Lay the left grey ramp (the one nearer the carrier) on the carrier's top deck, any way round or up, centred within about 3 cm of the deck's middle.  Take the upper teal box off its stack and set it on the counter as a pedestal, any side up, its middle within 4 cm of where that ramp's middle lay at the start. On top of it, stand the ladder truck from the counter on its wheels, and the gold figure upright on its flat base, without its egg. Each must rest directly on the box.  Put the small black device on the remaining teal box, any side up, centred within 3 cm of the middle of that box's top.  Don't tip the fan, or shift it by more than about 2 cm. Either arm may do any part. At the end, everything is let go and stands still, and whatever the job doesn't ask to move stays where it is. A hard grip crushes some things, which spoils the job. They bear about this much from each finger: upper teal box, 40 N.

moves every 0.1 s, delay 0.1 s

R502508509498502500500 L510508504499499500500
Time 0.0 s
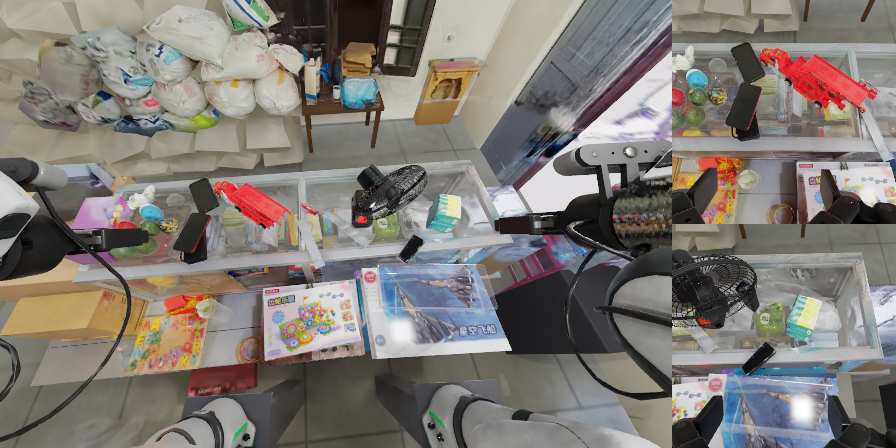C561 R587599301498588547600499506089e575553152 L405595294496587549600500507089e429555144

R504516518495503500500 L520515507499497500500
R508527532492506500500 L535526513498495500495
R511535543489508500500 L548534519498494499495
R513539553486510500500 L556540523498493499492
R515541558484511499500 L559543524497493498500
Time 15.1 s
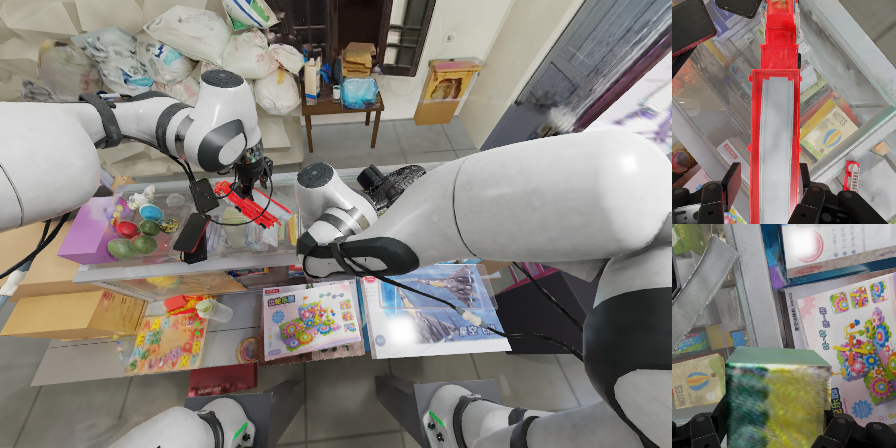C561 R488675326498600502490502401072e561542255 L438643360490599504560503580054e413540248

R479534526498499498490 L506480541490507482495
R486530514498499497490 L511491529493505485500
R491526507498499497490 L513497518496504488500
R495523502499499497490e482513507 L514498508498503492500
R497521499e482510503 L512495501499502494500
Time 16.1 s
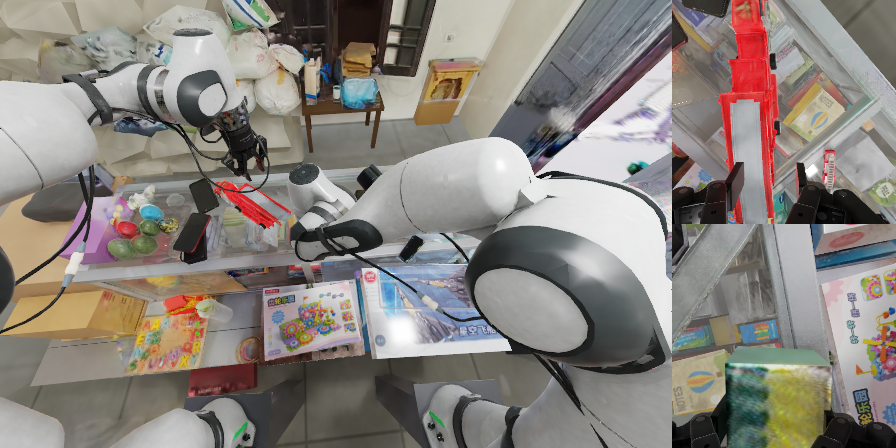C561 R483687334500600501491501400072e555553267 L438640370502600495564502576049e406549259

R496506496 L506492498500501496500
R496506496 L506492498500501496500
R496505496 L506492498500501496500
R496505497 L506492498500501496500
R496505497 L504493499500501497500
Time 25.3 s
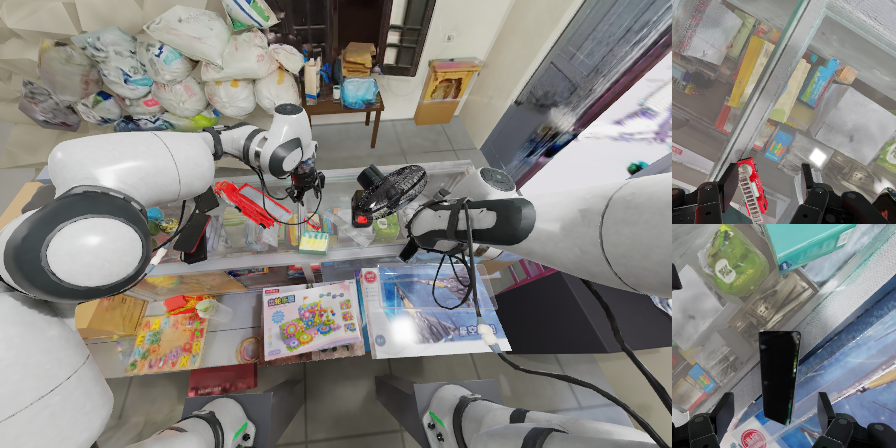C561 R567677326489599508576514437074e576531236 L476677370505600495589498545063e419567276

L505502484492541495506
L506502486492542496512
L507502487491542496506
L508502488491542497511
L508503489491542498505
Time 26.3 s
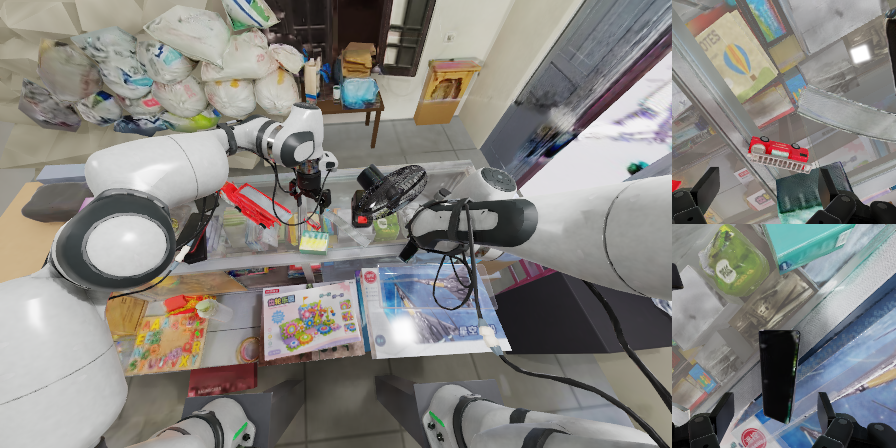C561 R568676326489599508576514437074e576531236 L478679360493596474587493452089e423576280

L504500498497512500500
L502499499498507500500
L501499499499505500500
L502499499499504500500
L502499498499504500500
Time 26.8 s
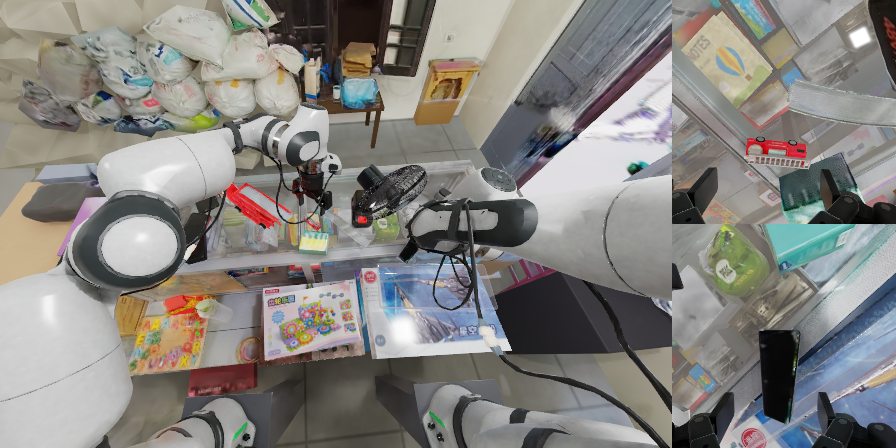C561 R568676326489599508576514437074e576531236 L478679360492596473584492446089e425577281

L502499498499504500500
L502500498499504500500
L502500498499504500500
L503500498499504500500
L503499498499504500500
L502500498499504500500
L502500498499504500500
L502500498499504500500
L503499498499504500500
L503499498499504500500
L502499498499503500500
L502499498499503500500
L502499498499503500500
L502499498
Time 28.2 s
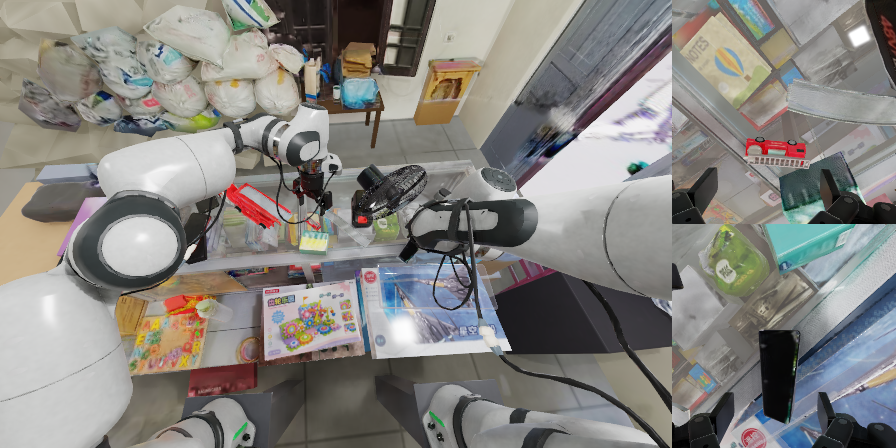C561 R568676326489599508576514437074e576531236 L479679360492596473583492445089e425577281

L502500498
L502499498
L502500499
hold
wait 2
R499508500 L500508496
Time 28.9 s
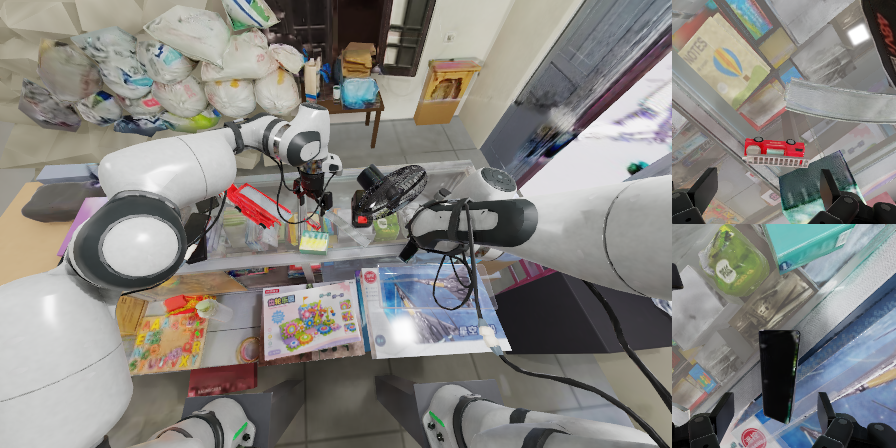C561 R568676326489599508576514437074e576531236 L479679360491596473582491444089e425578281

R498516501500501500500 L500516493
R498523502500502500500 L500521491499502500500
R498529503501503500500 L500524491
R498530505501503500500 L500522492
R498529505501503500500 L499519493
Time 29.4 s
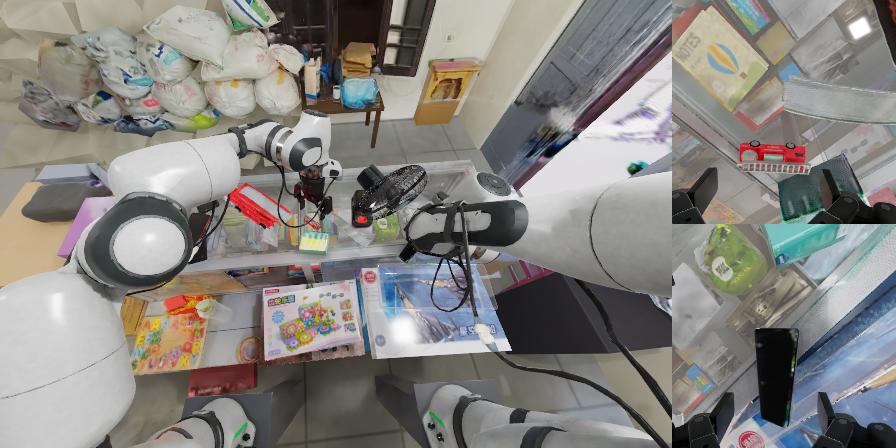C561 R567681325489599508575514436074e575532239 L479685358490595471582491443089e426579282

R498526506 L499516493
R498522507 L498514494
R498519508 L498514494
R498517509 L497515494
R499517510 L497515494
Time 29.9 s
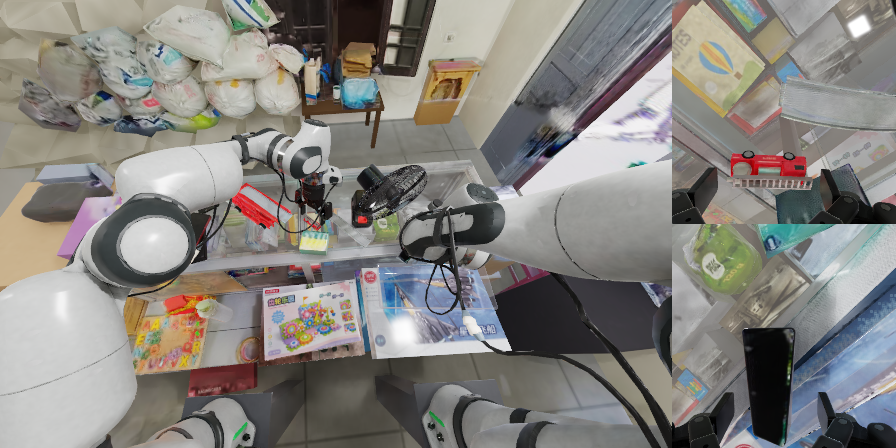C561 R566688325490599508574513434074e575534246 L478690356491595470581490443089e425581282

R499518510 L497516494
R499515509 L498512495
R500512509 L498507496
R500508508 L499504497
R501506508 L498502497
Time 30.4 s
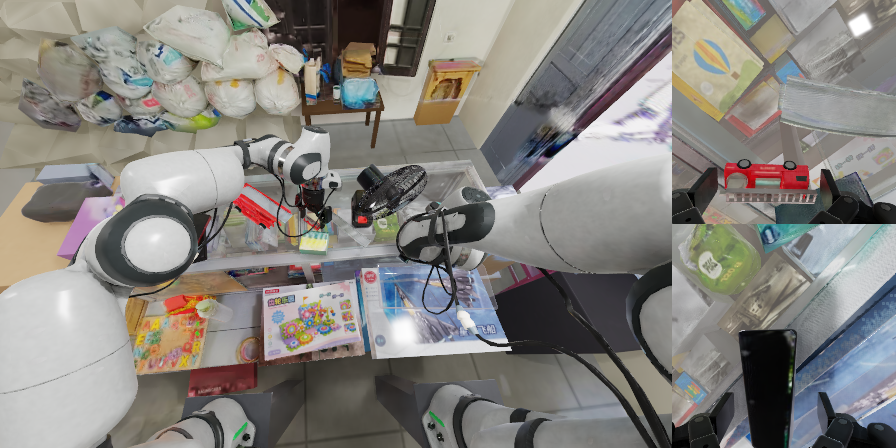C561 R566691325489599508574513434074e575536249 L478694355491595470581490442089e425582282

R501505508 L498501497
R501505507 L498501497
R501505507 L498501497
R500505507 L498501497
R500505507 L498501497
R500505507 L498501497
R501506506 L496499497
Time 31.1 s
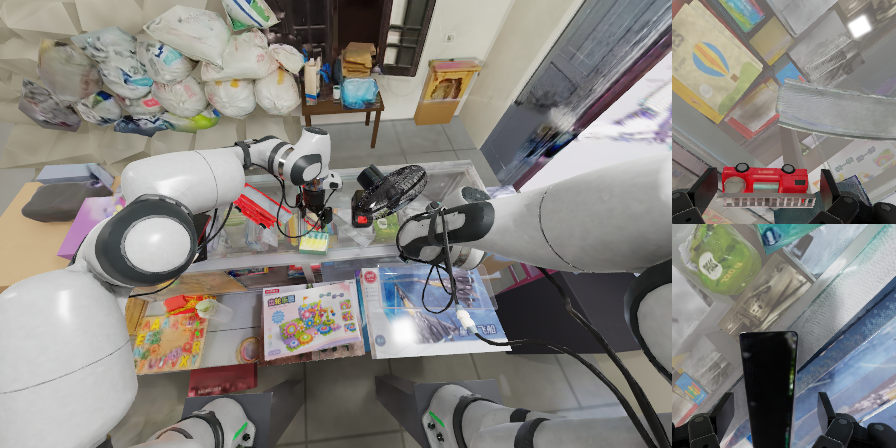C561 R566691326489599508574513434074e575536249 L479695355491595471581490442089e425582282

R501506506 L496497498
R501506506 L496495498
R501505505 L497495498
R501504505 L497495498
R501504505 L497495498
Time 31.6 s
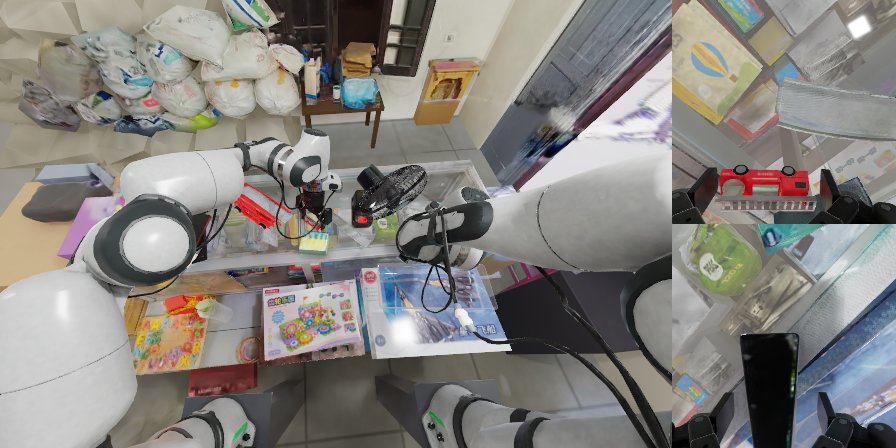C561 R566691326489599508573513433074e575536249 L478695355491595471581490442089e424581282

R501504505 L497495498
R501504504 L497495498
R501504504 L497495499
R501504504 L497496499
R501504504 L498497499
R501504504
R501504504
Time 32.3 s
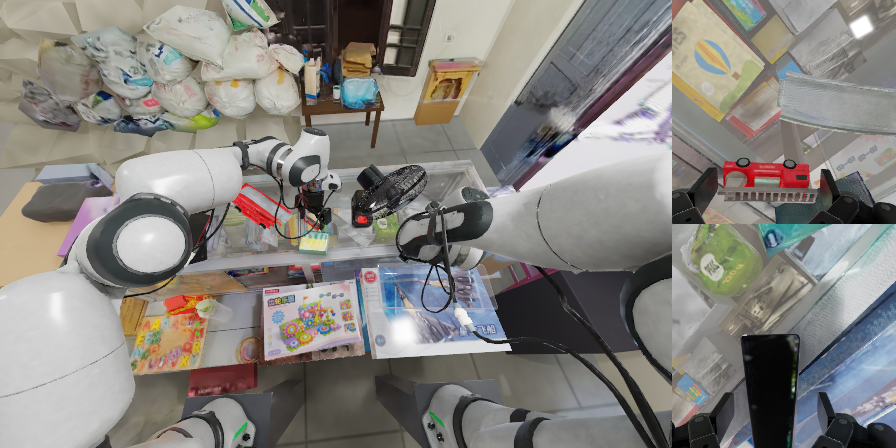C561 R566691327489599509574514434074e575537250 L478694355490596472581491442089e424580282

R500503503
R500502502
hold
hold
hold
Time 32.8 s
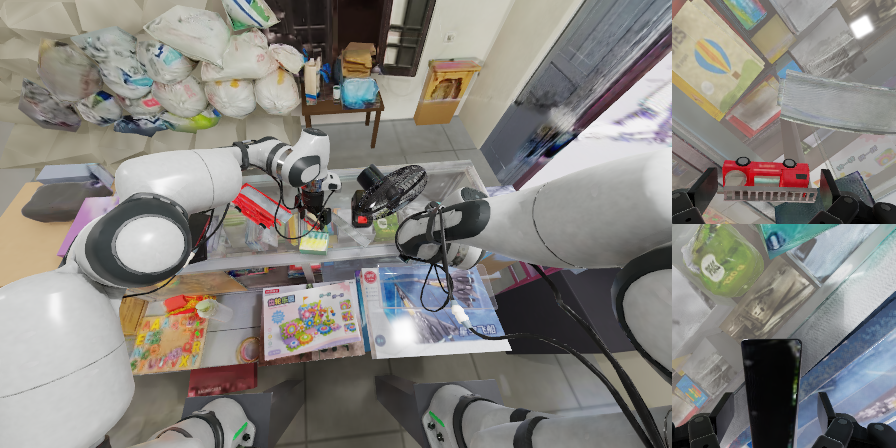C561 R566692327489599509574514434074e575537251 L478694355490596472581491442089e424580282

hold
R500500500500500500460 L501500501500500500460
R500500500500500500460 L501500500500500500460
R500500500500500500460 L501500500500500500460
R500500500500500500460 L501501500500500500460
R500500500500500500460 L501501500500500500460
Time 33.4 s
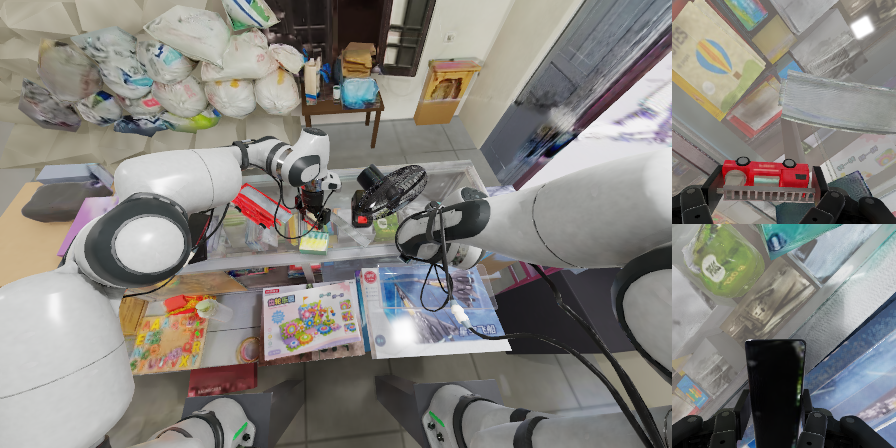C561 R566692327489599509574514434046e575537251 L477694355490596472581491442076e424580282

R500500500500500500460 L501501500500500500460
R500500500500500500460
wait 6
R501493495 L502488504
R502486491 L503475507
R504479486 L504462511
R505473482 L505452512
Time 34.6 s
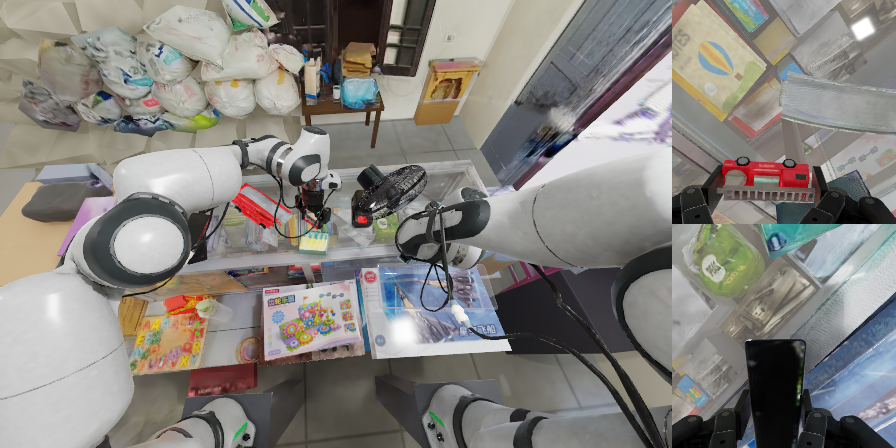C561 R566692328489599509574514434046e575536249 L478691356490596474581493442076e425578281

R506467477 L508446510
R506464473 L511445508497500498490
R506462471 L514439505497501497490
R507463471 L516433502496501497490
R508464471 L517434496496497497490
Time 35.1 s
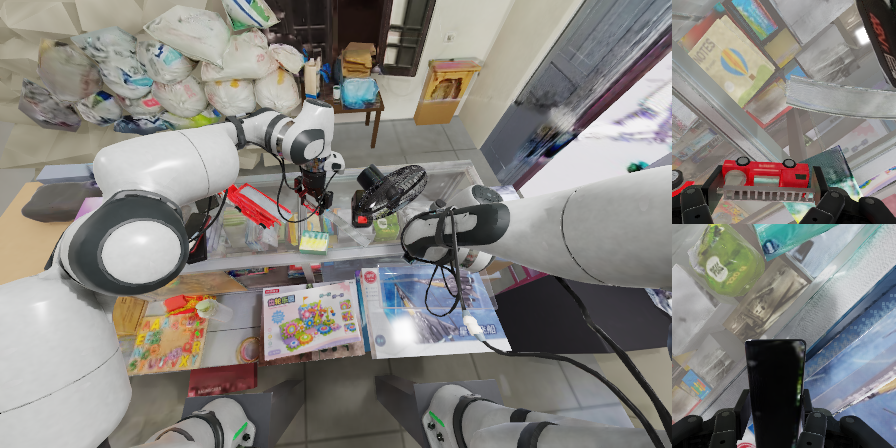C561 R567684323488599510574515434046e575533241 L480671360488596475582496443076e428572278

R509465472 L518437491496493497490
R511467475 L515456487497481496490
R513469479 L512473484497471496490
R517472490 L508489481497464496490
R520476499 L504499478497461497490
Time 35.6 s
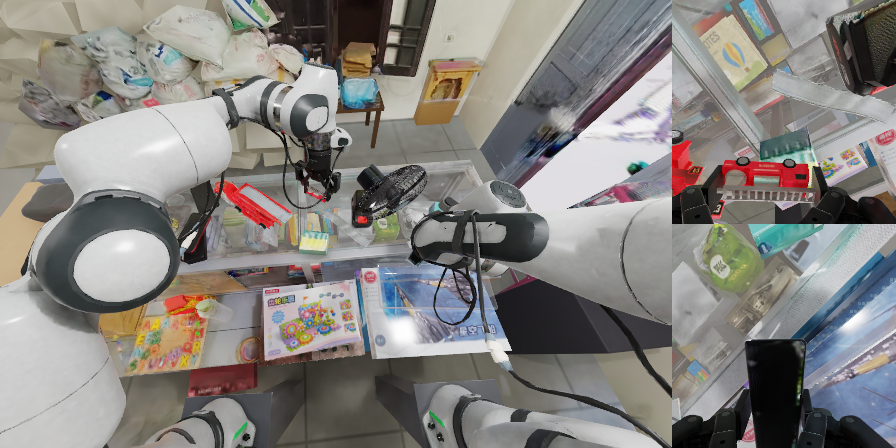C561 R569675319488599510574516435046e576529230 L486654357496596473593494465076e429564274

R523481510 L502504476497459497490
R525486519 L501503474498459498490
R525489526 L500501473499459498490
R526494531497500498490 L500499472500459499490
R526498533497499498490 L500498472501459501490
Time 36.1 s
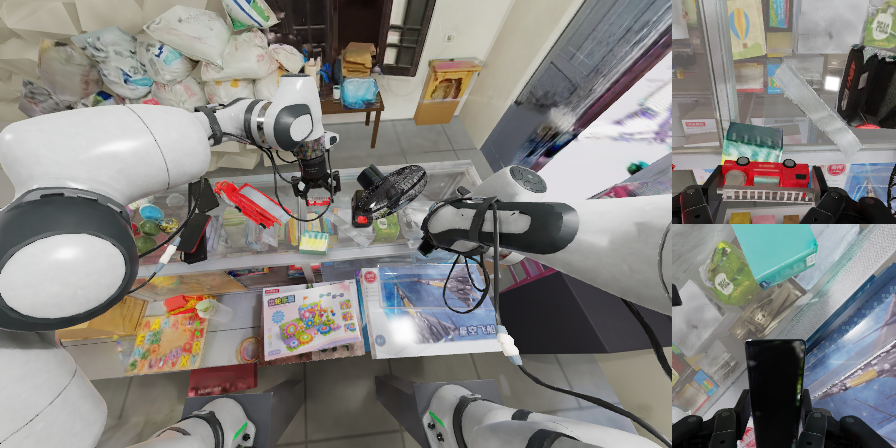C561 R576669327488599512573517434046e577529230 L488657351513596475598492518076e424556267

R526501535497499498490 L500498471502459503490
R526502535496499499490 L501497472503460504490
R527502535496499498490 L501497472503460504490
R527501535496498498490 L501497473503460505490
R527500535497498498490 L500498475502459505490
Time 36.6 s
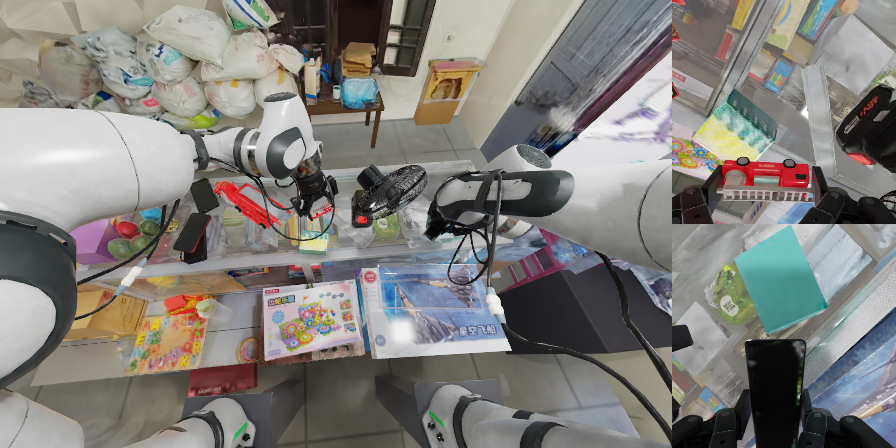C561 R584669340488599512573517434046e580532240 L489658343518598487575495566076e425544256

R527499534497499498490 L501500478502461505490
R528499533497499498490 L503502480501462505490
R528501532497499498490 L502513479501474503490
R528503531497499498490 L501524478500485501490
R525507525497499498490 L499533480500493499490
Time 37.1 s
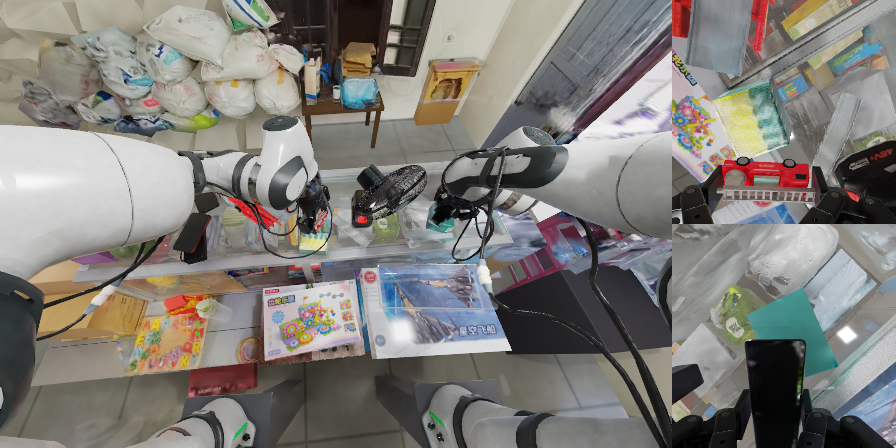C561 R592669353487598512573517434046e582537249 L487663336514599497542497591076e428538247

R522511518496498498490 L498537484499497498490
R517514511496498498490 L501532490
R514514506496499498490 L505527495
R510514503497499498490 L510524500
R508512501497499498490 L513523502
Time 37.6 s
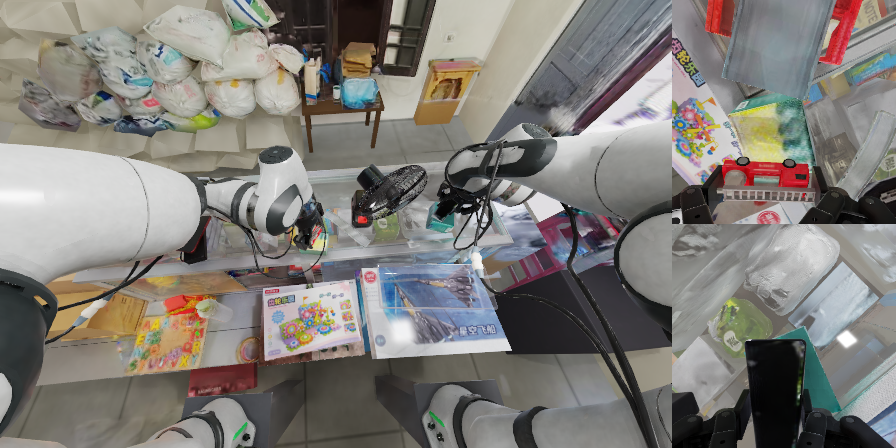C561 R597675359487599511573517434046e585541257 L483674331514599497538497593076e428539248

R507507500498499497490 L513518503
R506502500499499497490 L513512504
R506499500 L512508505
R506497500 L511505505
R506497500 L511504505
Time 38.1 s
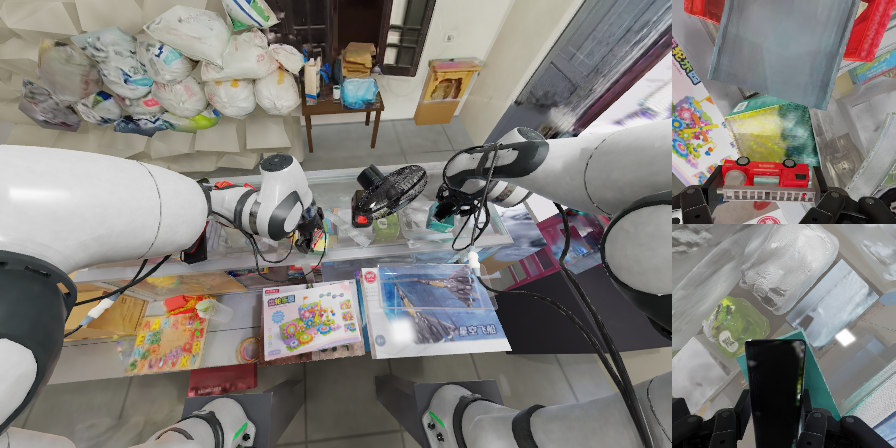C561 R597677359487599510573516434046e585543259 L484678330515599497537497593076e428540250

R506497499 L511504505
R506497499 L511504505
R504498499 L510504505
R504498498 L510503506
R503498498 L508503506
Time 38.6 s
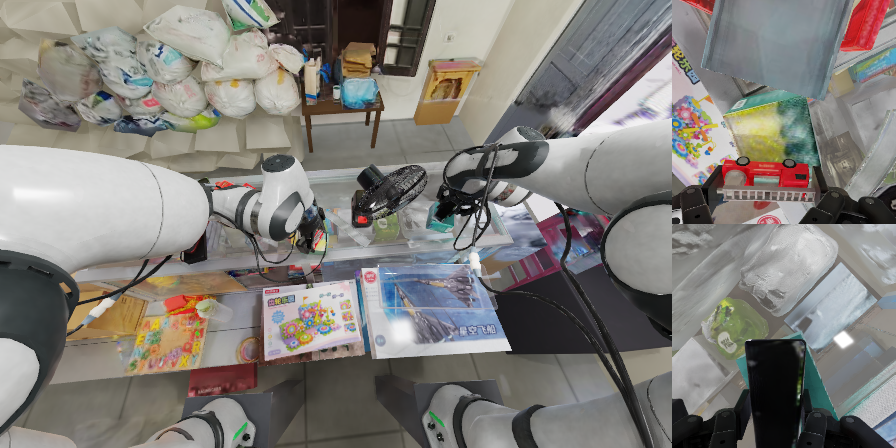C561 R598677359488599509574515435046e585543259 L485678330515599497539497592076e429540250

R503498498 L506502506
R503498498 L504502506
R503498498 L504501506
R503498498 L504501506
R502498498 L505501506
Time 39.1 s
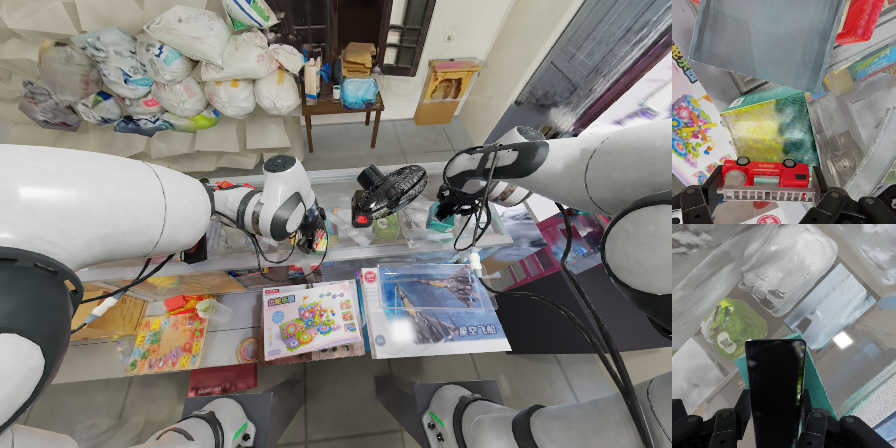C561 R598677359489599509575515435046e585543259 L485678330515599497539497592076e429541251

R501498499 L505501505
R499498499 L505501505
R498498499 L505501505
R498498499 L504501505
R498498499 L504501505
R498498499 L504501505
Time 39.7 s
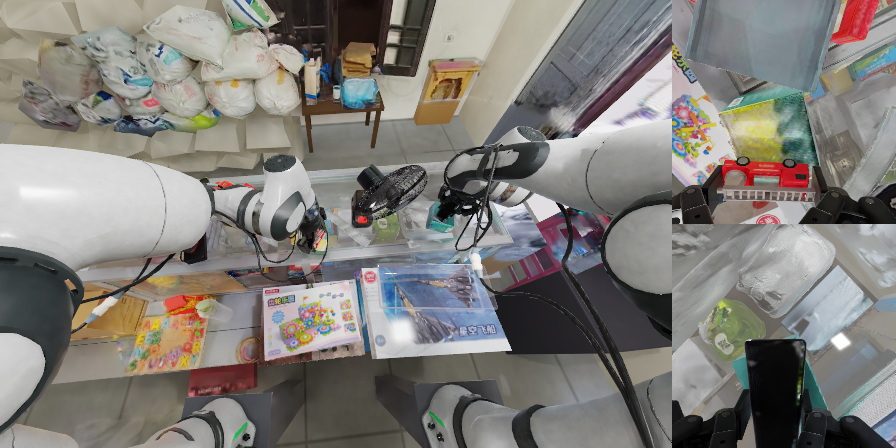C561 R599677359489599509575514435046e585543259 L486678331515599497539497592076e429541251

R498498499 L504501504
R498498499 L503501503
R499498499 L503501503
R500499499 L503501503
R500499498 L503501503
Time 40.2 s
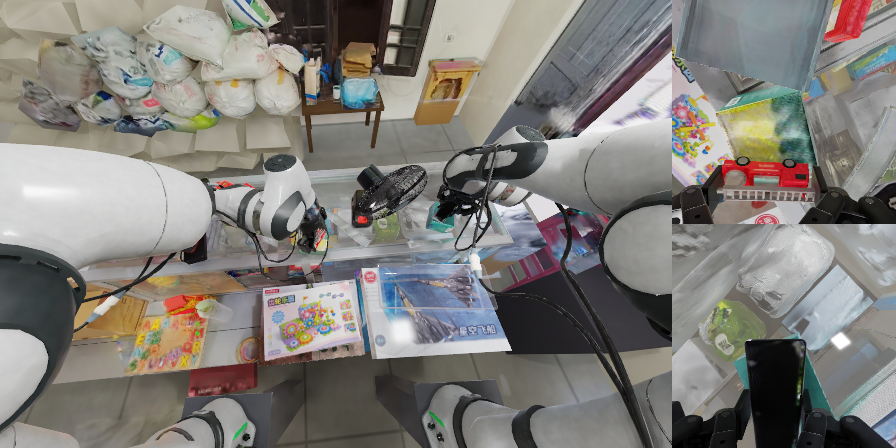C561 R598677359490599509574514434045e585543259 L486678331516599497539497592076e429541251

L503501503
L502501503
R500500498 L502501503
R500500498 L501500502
R500500498
R500500498
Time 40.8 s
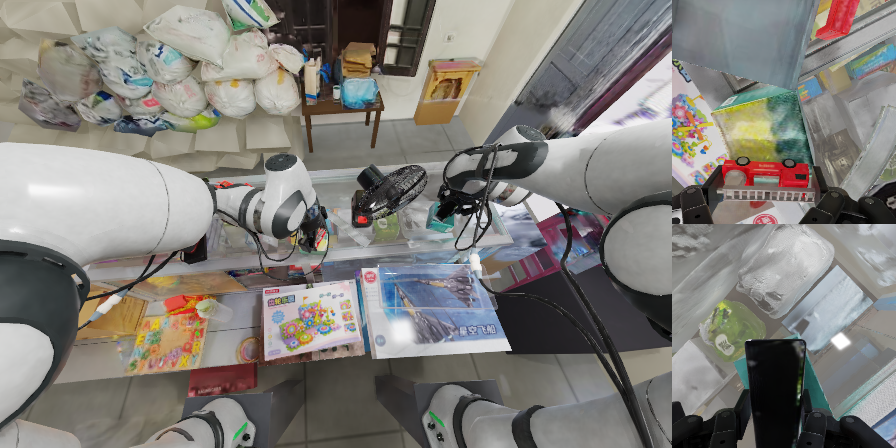C561 R599677359490599509574514434045e585543259 L486679332516599497539497592076e429542252

R500500498
R500500498
R500503499 L501503501503497499490
R500506499 L501506502506494498490
R500508500 L501508502506494498490
R500510500 L500510499504496499490
R500509500 L499507497
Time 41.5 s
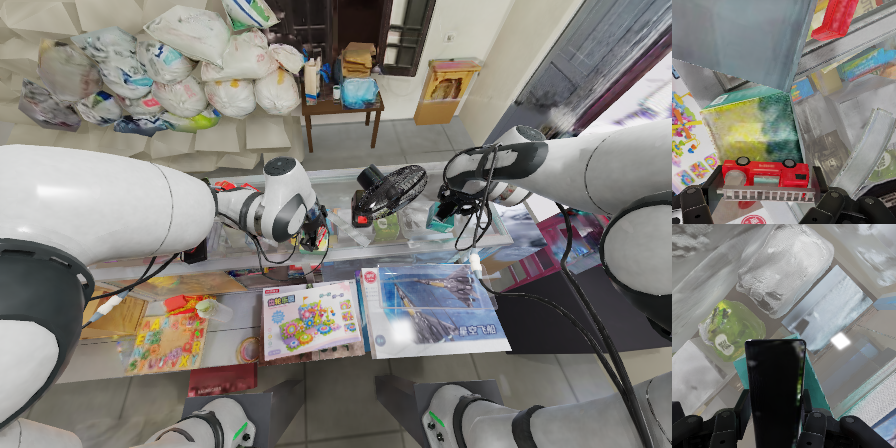C561 R599677359490599509574514434045e585543259 L487680334518598502535492594076e429542252

R500509501 L498504498
R500508502500500501522 L498502498501499500514
R500508502500500500522 L498501498501499500513
R500508502500500500522 L498500498501499500513
R500508502500500500516 L498500498501500500509
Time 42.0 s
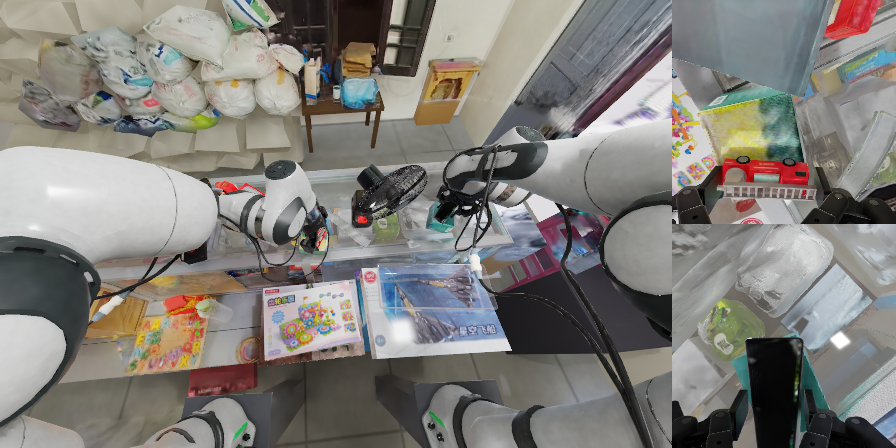C561 R598677359490599509574514434065e585543259 L487681334518598502534492594089e429542253

R500508502 L498500498
R500508502 L498500498
R500508502 L498500497
R500507503 L498500498
R500505504 L498500498
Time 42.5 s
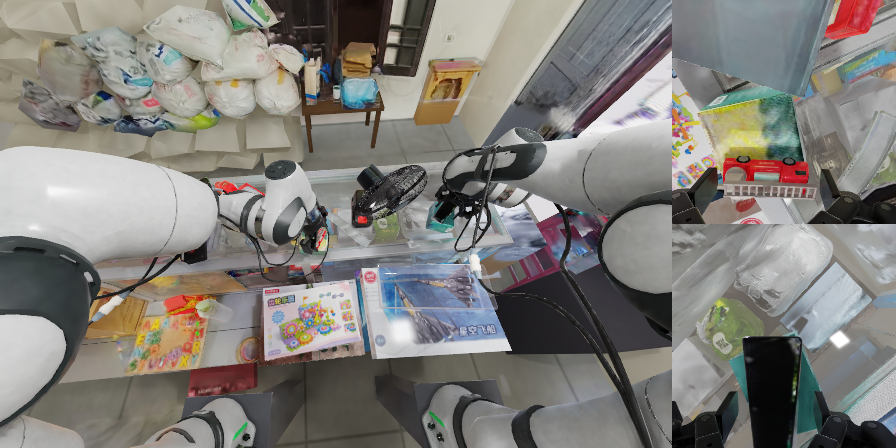C561 R598679358490599508574513434067e585543259 L487681334518598502534492594089e429542253

R500502504 L498500497
R500500504 L498500497
R500499505 L498500497
R500487505 L498490497
R500475505 L498479497
R500463503 L498469496
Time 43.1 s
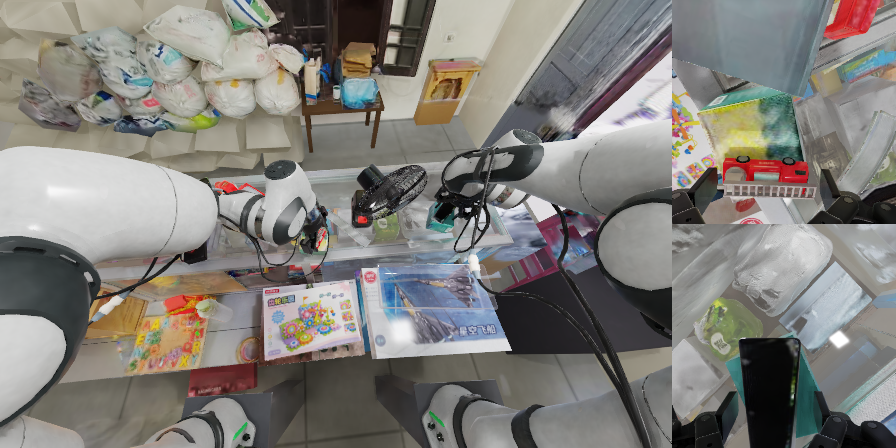C561 R599679359490599509574513434067e585543259 L487681334518598502534492594089e429541252

R499454499 L498460495
R500448491 L498451490500498501500
R501446485 L497446486500497502500
R504445474 L488440480501495504500
R507444464 L479436474502493505500
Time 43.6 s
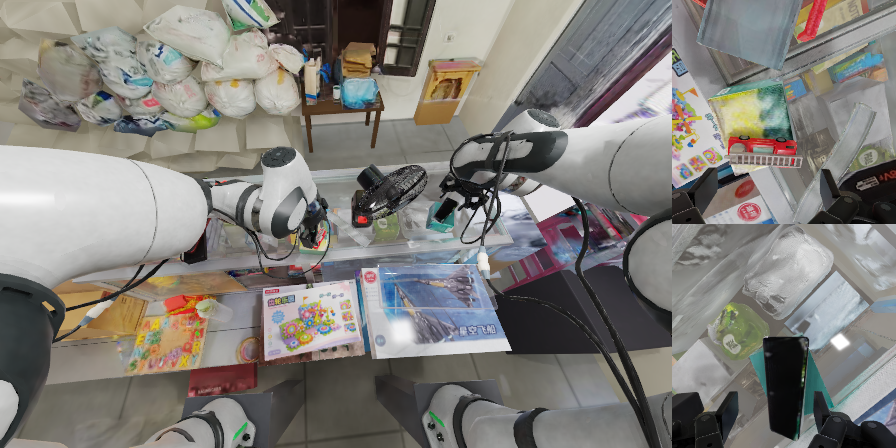C561 R599664360490599510574514435067e584538251 L488667334516599505533490594089e430537243

R508444455 L456446471503491507500
R509444450 L436458470504490509500
R508449452 L421473471504490509500
R506454456 L415483473503489509500
R503469468 L415489476502490508500
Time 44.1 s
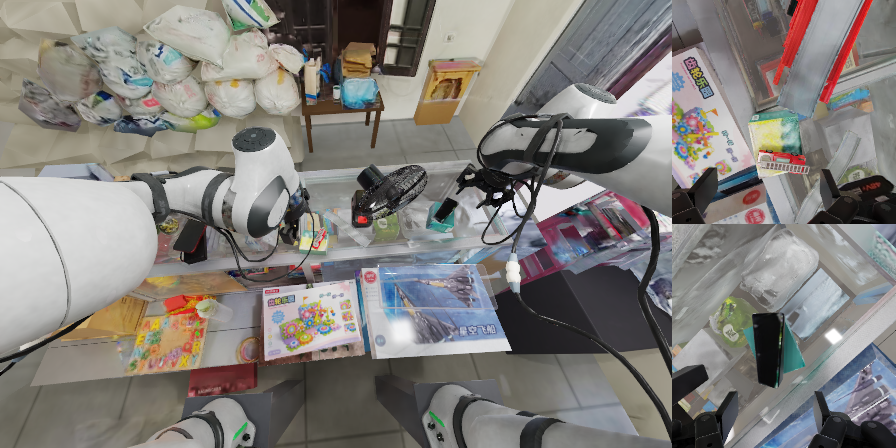C561 R602646347490599509574514434067e583531237 L468653330505599511524488596089e432530225

R501482478 L417491480502492508500
R500492486 L418492485502493508500
R501498490 L418493489503493509500
R501498492 L418494495503493510500
R501496493 L419496499503494510500
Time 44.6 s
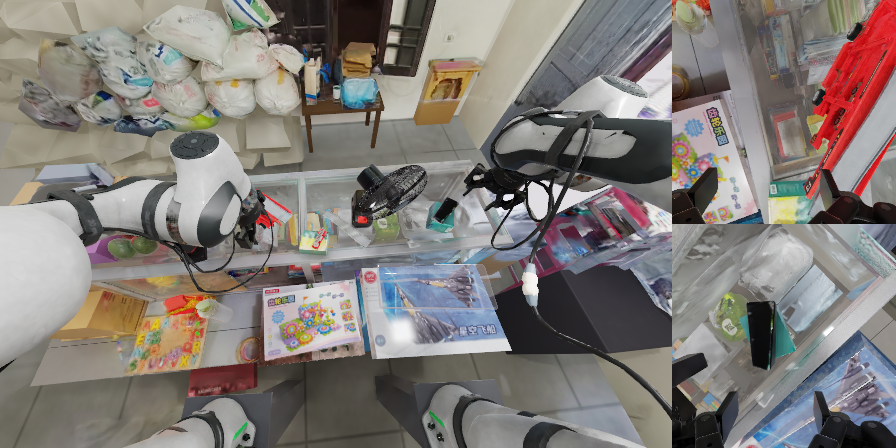C561 R602642343490599509574514434067e582529230 L438651328494599514513487598089e431528216

R501495495 L421499504503493509493
R501495495 L423501508503493509493
R501495495 L426505513503492508490
R501495495 L429509517502492508500
R501495495 L430513522502492507493
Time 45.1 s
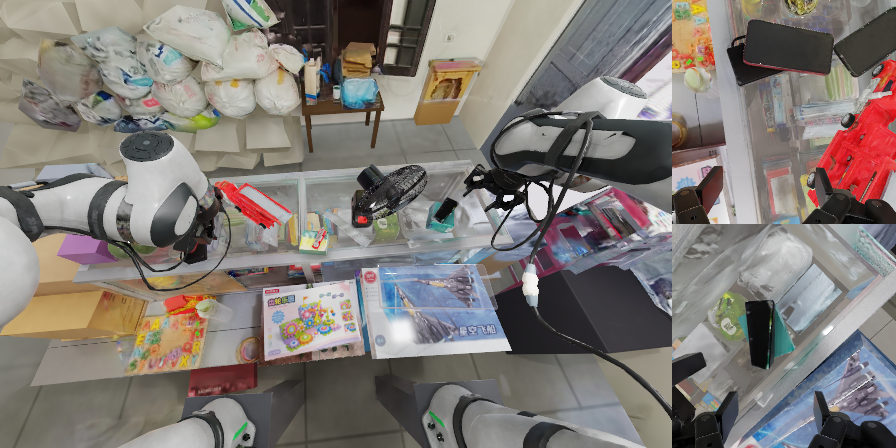C561 R602642343490599509574514434067e582529230 L408650332479596517506484599078e427528219

R501495495 L431514527501492506500
R501495496 L430514530501492506494
R500495497 L429514531501492506500
R499496498 L432516530501492506494
R498498498 L435518528501492506500
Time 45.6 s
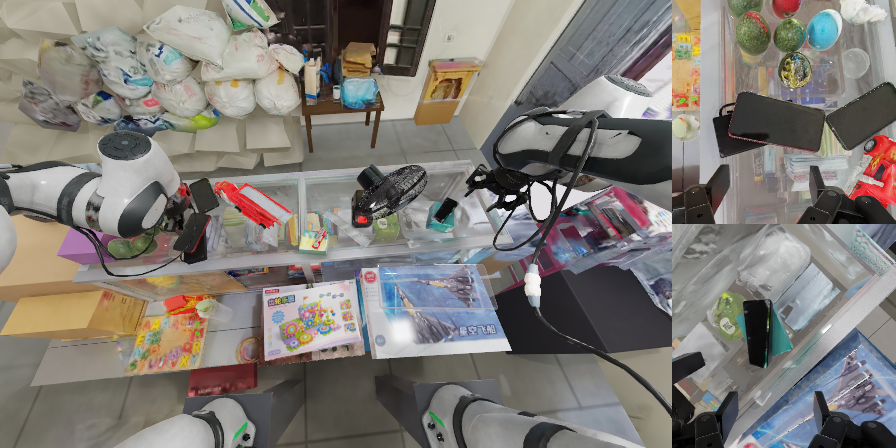C561 R603641342490599509573513434067e582529229 L381654340467593516498482598072e418531229

R498499499 L446521524501494504500
R498499499 L455522520501496503500
L463523516
L467524513
L470524511
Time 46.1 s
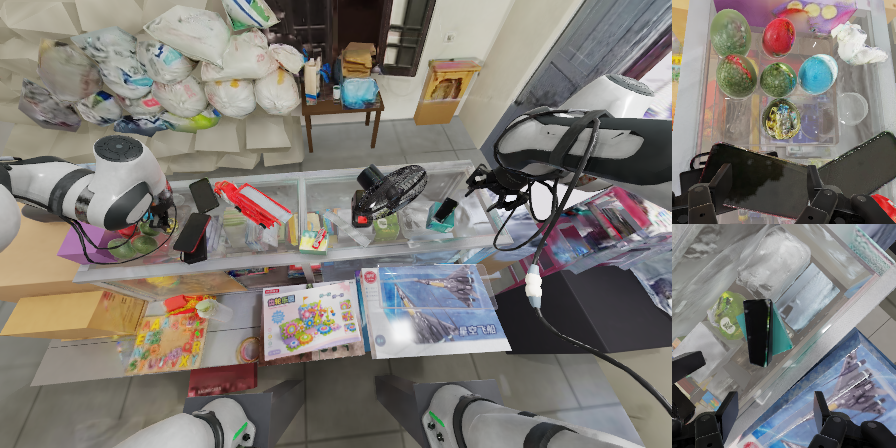C561 R603641342490599509574513434067e582529229 L363662346462591515494482598068e409536240

L471525510
L480519508
L487512507
L494505506
L496500504
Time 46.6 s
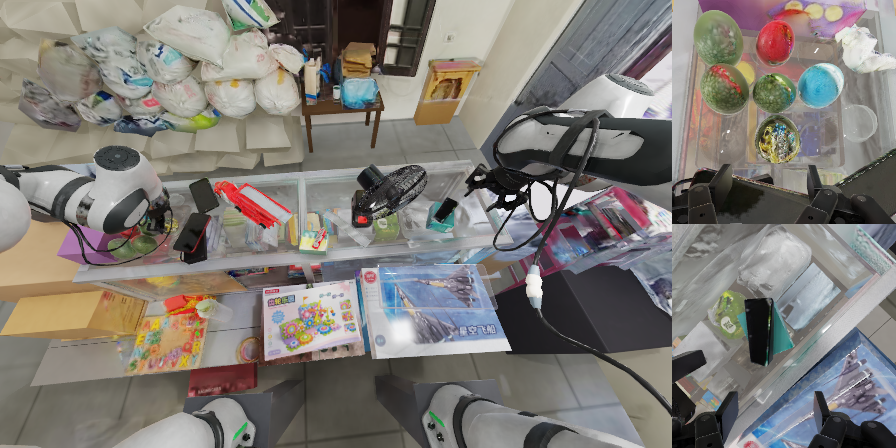C561 R602641342490599509574513434067e581529229 L357669348462592515494482598068e405540245

L497498503
L497498502
L497499502
L497499502
L497499502
L497499502
L497499502
L498499501
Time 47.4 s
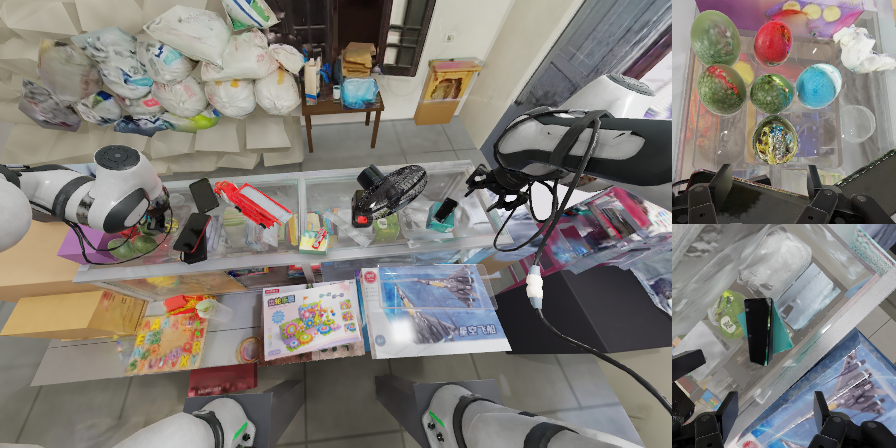C561 R602641342490599509574513434067e581529228 L357668348462591515494481598068e404540245

L498500501
hold
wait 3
L496509501
L493517503500499499500
L490524504
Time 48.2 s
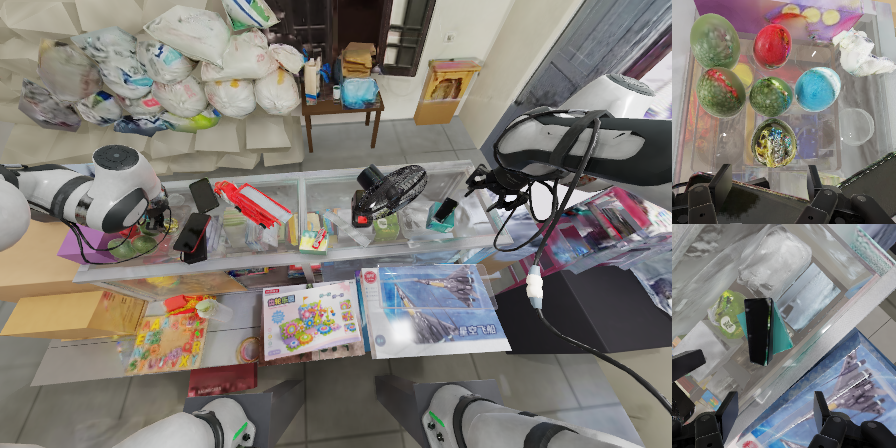C561 R602641342490599509574513434067e581529228 L356669348462591515494481598068e403541246

L488527505
L489525506
L490521506
L492516505
L493513505
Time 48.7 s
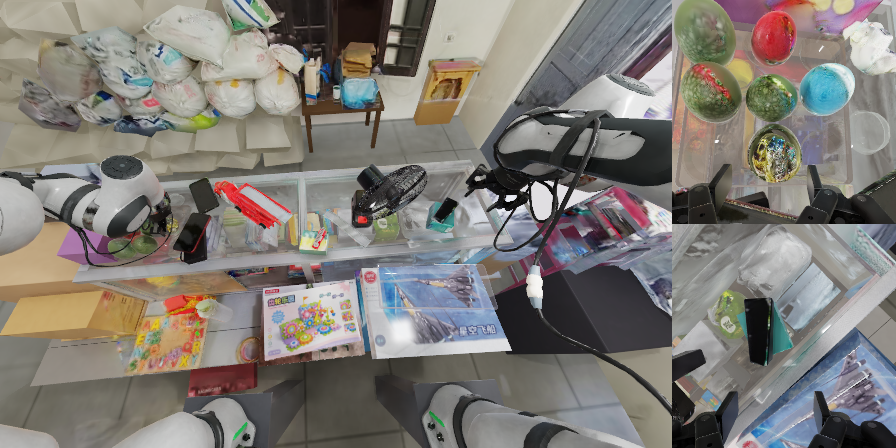C561 R602641342490599509574513434067e581529228 L352678349463592515493481598068e400545251

L493512504
L494512504
L496508503
L498505503
L499501502
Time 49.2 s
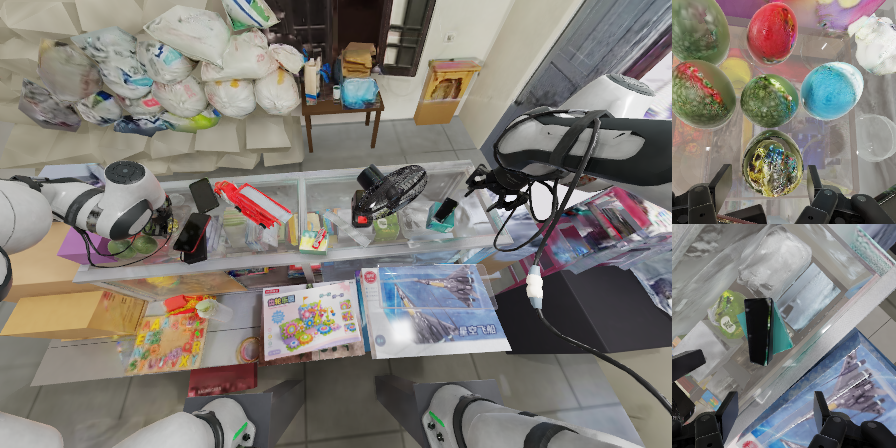C561 R602641342490599509574513434067e581529228 L350682350463592515493481598068e398548253

L499499502
L500498502
hold
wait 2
L500499500500499501460
L500499500500499501460
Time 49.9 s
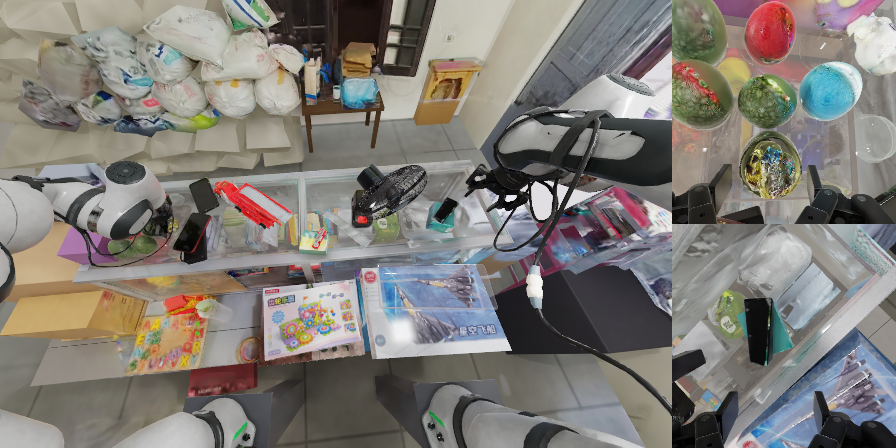C561 R602641342490599509574513434067e581529228 L350682350463592515492481598068e398548254

L500499500500500501460
L500499500500500501460
L500500499500500500460
L500500499500500500460
L500500499500500500460
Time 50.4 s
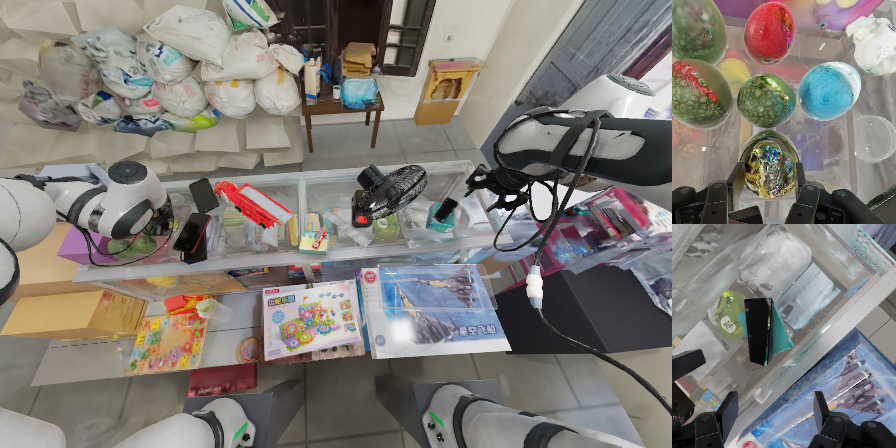C561 R602641342490599509574513434067e581529228 L350682351462591515492481598048e398548254

hold
hold
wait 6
L504491498
L508482496
L511474495
